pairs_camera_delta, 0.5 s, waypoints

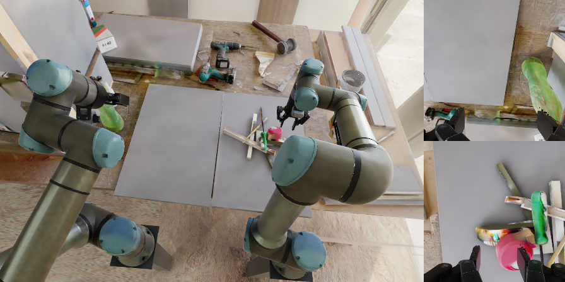R 339 -70 1120, -6 62 78, -97 -21 10, 49. L -328 -127 817, 3 1 100, -100 -5 3, 88. Camera 1151, 2 -51 -86

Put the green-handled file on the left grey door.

R: position x=-93 y=+41 z=+28 rotation rx=-3.0 ry=-3.7 rz=-5.0 grip=+1
